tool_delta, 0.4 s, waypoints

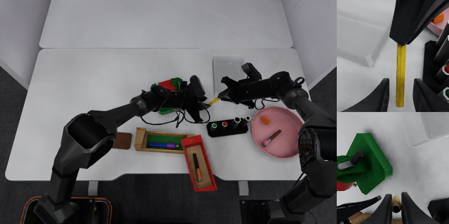R 196 751 399, -58 78 26, 71 63 -30, 9. L 133 768 380, 77 60 22, 30 -2 -95, 25. Camera 876, 0 91 41, 100 0 0

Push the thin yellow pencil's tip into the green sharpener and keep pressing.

R500502504500499501491 L500500500500500500501
